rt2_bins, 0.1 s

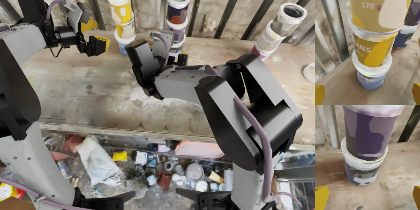R 485 -52 89, 82 -43 -37, -41 -90 15, 93. L 549 182 124, 49 -79 -36, -85 -53 3, 94. Camera 70 16 571, 41 -4 -91, -5 -100 2

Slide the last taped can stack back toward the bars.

0 128 128 128 128 128 128 0 128 128 128 128 128 128 1
